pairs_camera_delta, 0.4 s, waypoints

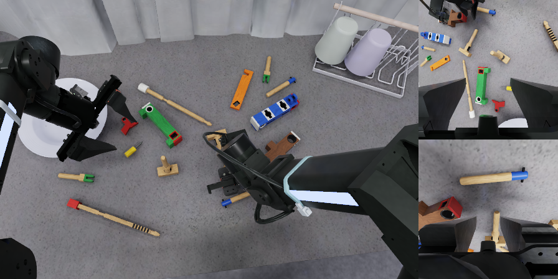R 71 80 728, -12 2 99, -96 26 -12, 35. L -167 -12 601, 52 30 80, -62 78 11, 65. Camera 756, 1 -38 -92

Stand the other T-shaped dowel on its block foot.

R: position x=-24 y=-14 z=+11 rotation rx=+1.1 ry=+0.0 rz=-0.2 grip=+1 | L: position x=+0 y=+0 z=+0 rotation rx=+0.0 ry=-0.1 rz=+0.0 grip=+1
